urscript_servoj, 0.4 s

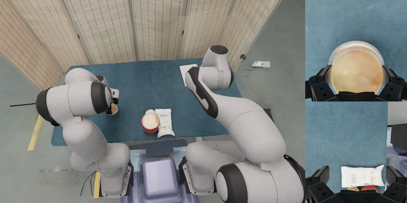R joints 0 -41 0 -153 1 112 45, 332 -243 324, 1 1 -100, -100 0 -1, 85. L joints 3 4 4 -156 -2 160 53, 398 308 71, 0 0 -100, -100 -3 0, 71. Camera -181 20 1123, 51 0 -86, -3 -100 -1
servoj([0.0052, -0.7200, 0.0076, -2.6693, 0.0185, 1.9608, 0.7895]) # right
rq_move(0) # right
servoj([0.0564, 0.0734, 0.0764, -2.7183, -0.0340, 2.7919, 0.9276]) # left
rq_move(41) # left

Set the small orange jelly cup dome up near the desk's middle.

servoj([-0.0221, 0.1558, 0.0246, -2.5996, -0.0269, 2.7526, 0.7896]) # left
rq_move(135) # left
